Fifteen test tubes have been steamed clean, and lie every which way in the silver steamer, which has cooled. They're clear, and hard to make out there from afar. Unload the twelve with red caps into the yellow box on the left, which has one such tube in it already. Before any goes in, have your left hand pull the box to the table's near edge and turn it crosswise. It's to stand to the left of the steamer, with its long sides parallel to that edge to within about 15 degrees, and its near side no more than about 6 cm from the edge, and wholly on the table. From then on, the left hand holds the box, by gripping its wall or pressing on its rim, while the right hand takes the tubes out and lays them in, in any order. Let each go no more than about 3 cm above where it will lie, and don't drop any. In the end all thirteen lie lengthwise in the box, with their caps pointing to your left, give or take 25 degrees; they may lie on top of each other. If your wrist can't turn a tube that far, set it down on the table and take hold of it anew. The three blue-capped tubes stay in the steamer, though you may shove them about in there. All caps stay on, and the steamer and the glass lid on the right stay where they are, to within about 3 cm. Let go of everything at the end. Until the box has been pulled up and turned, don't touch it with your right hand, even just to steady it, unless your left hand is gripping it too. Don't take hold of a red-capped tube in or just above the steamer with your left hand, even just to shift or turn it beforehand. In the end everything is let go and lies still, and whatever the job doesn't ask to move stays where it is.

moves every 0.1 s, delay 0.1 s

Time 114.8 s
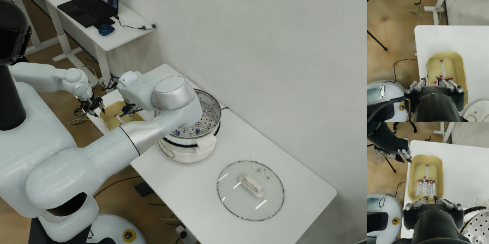C549 R442747472481592534576492565018e499634379 L403760481507596528581478555030e306678467

hold
hold
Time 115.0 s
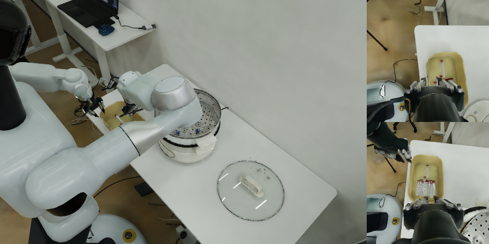C549 R442747472481592534576492565018e499634379 L403760481507596528581478555030e306678467

done
